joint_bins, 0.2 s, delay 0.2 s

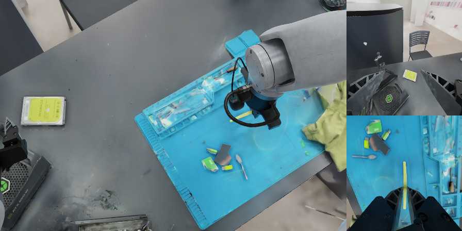R joints 34 -47 -81 -109 57 21 24, 322 -293 41, 0 1 -100, 99 -14 -1, 6. L joints 75 -35 -77 -134 -103 49 61, 458 193 274, 80 -13 -58, -15 -99 2, 83. Camera 137 16 958, 27 -15 -95, -49 -87 0

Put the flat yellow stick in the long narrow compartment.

120 126 127 150 121 110 140 0 128 128 128 128 128 128 128 253
